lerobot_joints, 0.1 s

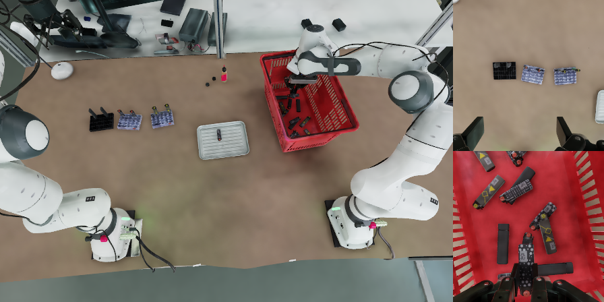R joints -25 45 46 -97 -31 120 -144, 621 -359 104, -12 5 -99, 6 100 4, 19. L joints 10 4 -10 -78 1 81 -4, 556 552 531, -1 -1 -100, 10 -99 1, 88. Camera -175 15 1166, 41 -1 -91, -5 -100 -1
{"right_j1.pos": -25.2, "right_j2.pos": 44.5, "right_j3.pos": 46.2, "right_j4.pos": -96.5, "right_j5.pos": -30.9, "right_j6.pos": 119.5, "right_j7.pos": -144.2, "right_grip.pos": 22, "left_j1.pos": 10.1, "left_j2.pos": 3.7, "left_j3.pos": -9.9, "left_j4.pos": -77.8, "left_j5.pos": 0.7, "left_j6.pos": 80.9, "left_j7.pos": -4.3, "left_grip.pos": 100}

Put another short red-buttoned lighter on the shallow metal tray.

{"right_j1.pos": -26.7, "right_j2.pos": 42.1, "right_j3.pos": 47.9, "right_j4.pos": -97.4, "right_j5.pos": -28.9, "right_j6.pos": 116.5, "right_j7.pos": -145.2, "right_grip.pos": 0, "left_j1.pos": 10.1, "left_j2.pos": 3.7, "left_j3.pos": -9.9, "left_j4.pos": -77.8, "left_j5.pos": 0.7, "left_j6.pos": 80.9, "left_j7.pos": -4.3, "left_grip.pos": 100}
